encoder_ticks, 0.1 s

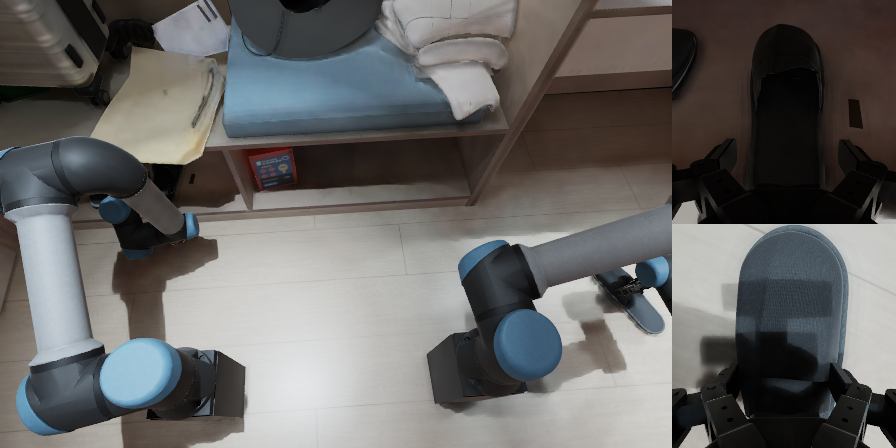R joints -264 -26 93 -156 -85 -107, 225 -952 -22, 8 4 -100, 40 -92 -1, 70. L joints -169 -22 104 -217 -98 8, 656 581 66, 71 0 -71, 0 -100 0, 85. Camera -108 -2 1175, 46 -2 -89, -6 -100 -1
-952,1756,3108,276,1077,828,70,127,1803,3232,-420,933,2141,85

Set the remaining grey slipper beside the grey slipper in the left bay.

-952,1734,3117,288,1077,829,30,127,1803,3232,-420,933,2141,85
